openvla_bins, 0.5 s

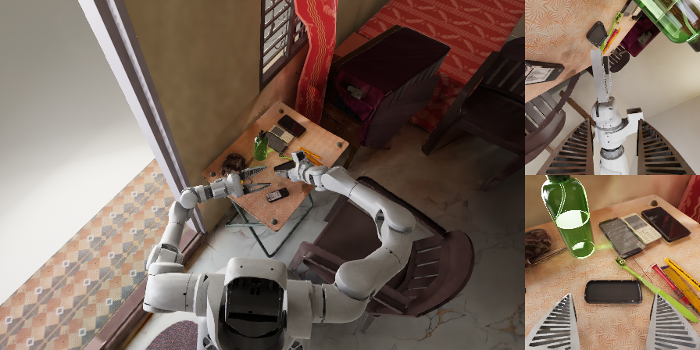R 123 -32 1497, -29 -12 95, 91 -35 23, 118. L 16 5 1348, 95 -26 18, -20 -93 -29, 68. Camera 1322, 3 -50 -86

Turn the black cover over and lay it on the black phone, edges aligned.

122 121 142 128 128 128 255 128 128 128 128 128 128 146
